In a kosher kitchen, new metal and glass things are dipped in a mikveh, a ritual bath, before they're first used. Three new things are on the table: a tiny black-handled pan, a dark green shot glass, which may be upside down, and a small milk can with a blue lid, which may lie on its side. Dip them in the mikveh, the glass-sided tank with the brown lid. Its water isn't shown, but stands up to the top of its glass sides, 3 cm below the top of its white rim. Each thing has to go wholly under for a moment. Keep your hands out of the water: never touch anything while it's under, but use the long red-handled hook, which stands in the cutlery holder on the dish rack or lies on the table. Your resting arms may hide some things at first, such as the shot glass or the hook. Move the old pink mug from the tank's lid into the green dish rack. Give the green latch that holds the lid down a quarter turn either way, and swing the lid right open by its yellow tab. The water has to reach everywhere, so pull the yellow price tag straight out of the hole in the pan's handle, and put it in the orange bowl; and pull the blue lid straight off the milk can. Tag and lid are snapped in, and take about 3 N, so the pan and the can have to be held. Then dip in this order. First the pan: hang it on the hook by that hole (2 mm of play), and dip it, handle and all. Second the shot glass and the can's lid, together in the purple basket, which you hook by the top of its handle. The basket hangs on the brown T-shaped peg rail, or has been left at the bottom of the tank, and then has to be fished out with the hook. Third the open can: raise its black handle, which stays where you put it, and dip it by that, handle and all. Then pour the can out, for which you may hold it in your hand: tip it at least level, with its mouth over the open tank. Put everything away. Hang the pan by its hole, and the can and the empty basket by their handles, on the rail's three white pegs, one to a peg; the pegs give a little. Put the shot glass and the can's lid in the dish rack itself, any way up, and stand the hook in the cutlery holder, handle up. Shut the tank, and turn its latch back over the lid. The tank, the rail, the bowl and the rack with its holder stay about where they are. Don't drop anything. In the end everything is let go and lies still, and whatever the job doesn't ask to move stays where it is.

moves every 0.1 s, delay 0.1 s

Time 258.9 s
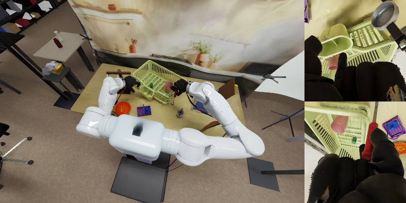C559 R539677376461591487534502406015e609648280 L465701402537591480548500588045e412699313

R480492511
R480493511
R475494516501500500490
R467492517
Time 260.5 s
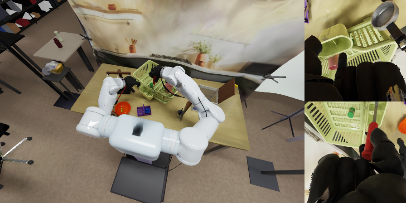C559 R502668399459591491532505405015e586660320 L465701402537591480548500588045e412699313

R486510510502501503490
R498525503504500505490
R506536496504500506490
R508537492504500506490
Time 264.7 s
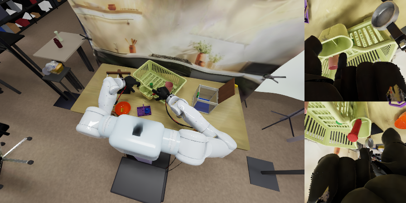C559 R506698378434575508520528406040e596674282 L465701402537591480548500588045e412699313

R486532488493504501500e486518495
R489525493494502500500e488515497
R491525498495503501495
R491531502494504501495
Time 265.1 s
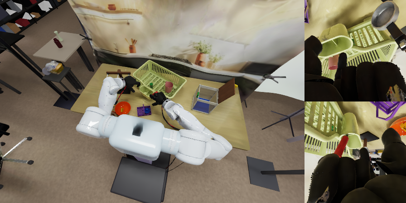C559 R502707375434575506516521404040e592678281 L465701402537591480548500588045e412699313

R490534499493504500500
R491533501493504500500
R489535502493504500500
R490534503493504500500
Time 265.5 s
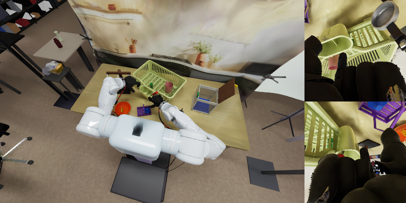C559 R498720376433574503510513401038e587684282 L465701402537591480548500588045e412699313

R493523501495503500500
R496519501496503500496
R495518501497502500500
R495518501497502500500
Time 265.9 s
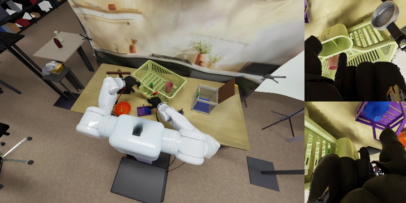C559 R495730377433574500506505400033e582687284 L465701402537591480548500588045e412699313

R496515501497502500500
R496512500
R497510500498501500500
R497509500
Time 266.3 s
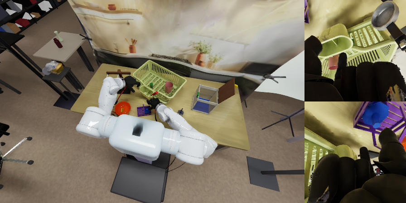C559 R494734378433574499504502400033e579689285 L465701402537591480548500588045e412699313

R497509500498501500500
R497509500
R498509500498501500500e493505498
R498506500e494504497
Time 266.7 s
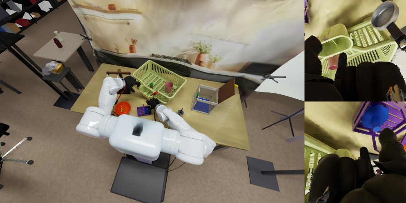C559 R493737378433574499503501400033e578690285 L465701402537591480548500588045e412699313

R499503500
hold
hold
hold
hold
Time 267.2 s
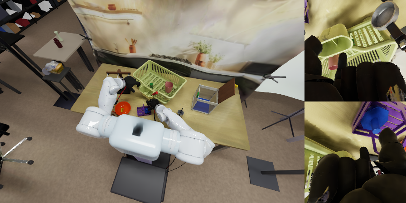C559 R493738378433574498502500400033e577691285 L465701402537591480548500588045e412699313

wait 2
R497509500
R495517500
R495519498500501500500
R497511498
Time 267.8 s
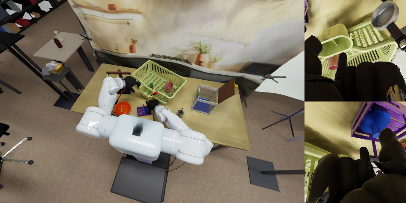C559 R492742378433574499502500400033e575692285 L465701402537591480548500588045e412699313

R496508498
R496508500
R496509499
R496507499
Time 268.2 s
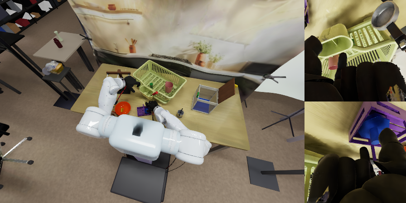C559 R490745378433574499501500400033e573693285 L465701402537591480548500588045e412699313

R495506499
R495506499
R495506499
R496505499
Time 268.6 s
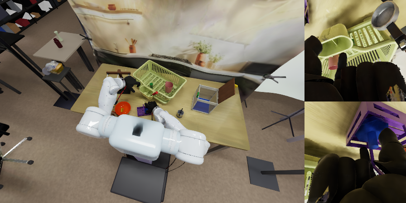C559 R489748378433574499501500400033e571694285 L465701402537591480548500588045e412699313

R498503500500500500468
R499501500500500500468
R500501500500500500490
R500501500500500500490
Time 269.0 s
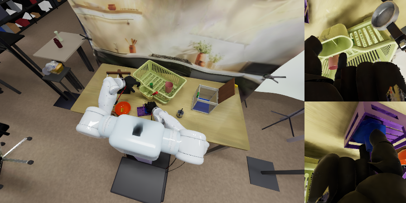C559 R488749378433574499501500400014e571694285 L465701402537591480548500588045e412699313

R500501500500500500490
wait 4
R502493499
R503485500
R505477502
R506472504
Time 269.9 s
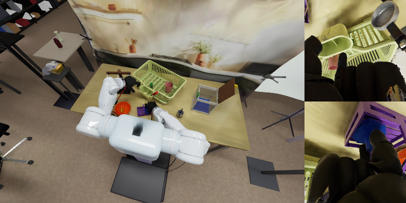C559 R489745377433574498502499400014e573693285 L465701402537591480548500588045e412699313

R514471504
R520471504
R527468496503500499490
R529464488505500498490
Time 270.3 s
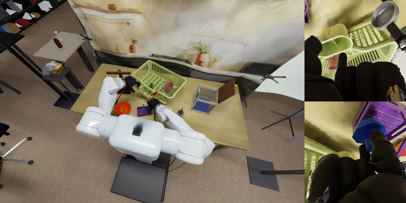C559 R497734377434575500501501400014e580688282 L465701402537591480548500588045e412699313

R528458482505500499490
R527454480504500499490
R522451488503501502490
R517450496501502505490e515485487
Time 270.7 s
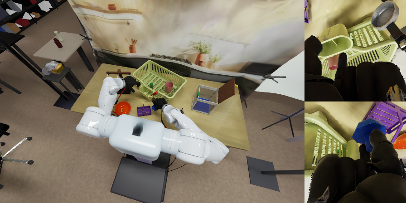C559 R508718370434575503501505400014e591680276 L465701402537591480548500588045e412699313

R516447505500502506490e510489495
R516444511500502506490
R519446518504499503490
R521451521508495499490
